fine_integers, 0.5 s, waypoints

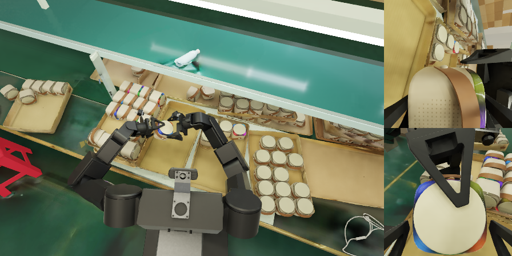R 433 109 296, -7 89 -45, 100 8 1, 99. L 439 161 289, 38 -79 -48, 5 -50 86, 72. Camera -130 -40 1279, 50 3 -86, 6 -100 0
43287,10943,29634,-14668,-16008,-9087,9901,43909,16083,28898,20748,2921,3799,7191

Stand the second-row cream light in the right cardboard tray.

43169,11938,28546,-14865,-15927,-9014,9901,43913,16083,28908,20751,2925,3810,3136
